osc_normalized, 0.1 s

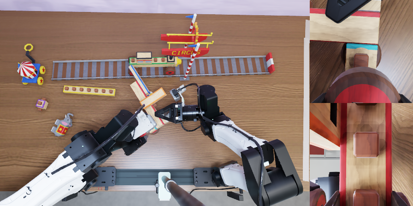R 220 -12 148, 1 97 -23, 13 -22 -97, 31. L 151 51 192, 29 -49 -82, -83 -56 3, 51. Camera 40 21 912, 28 -2 -96, 0 -100 2

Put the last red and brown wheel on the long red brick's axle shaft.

[0.000, 0.000, 0.000, 0.000, 0.000, 0.000, 1.00, 0.005, -0.007, 0.002, 0.000, 0.000, 0.000, 0.78]
